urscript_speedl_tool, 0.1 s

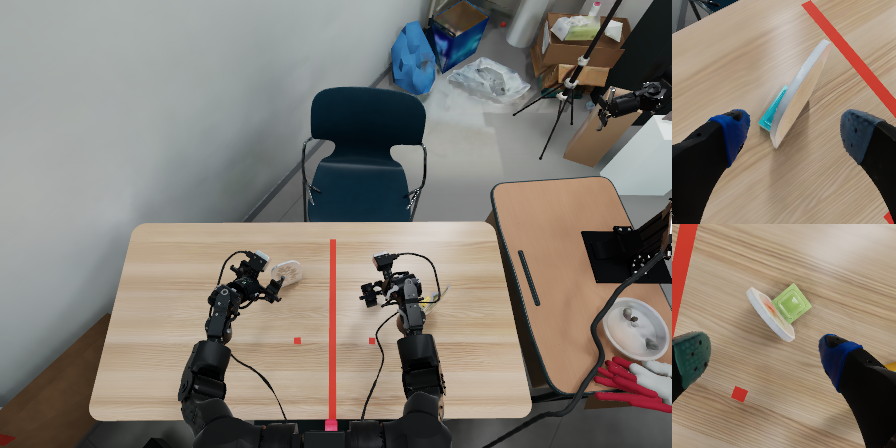R 126 1143 410, -21 92 32, 94 9 34, 69. L -174 1110 447, 45 64 62, 82 -3 -57, 60. Camera 1253, 0 88 48, 100 0 0

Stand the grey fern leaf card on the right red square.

speedl(in_tool([0.000, 0.000, 0.000, 0.00, 0.00, 0.00]), a=5) # right
rq_move(64) # right
speedl(in_tool([-0.012, -0.016, 0.073, 0.00, 0.00, 0.00]), a=5) # left
rq_move(90) # left
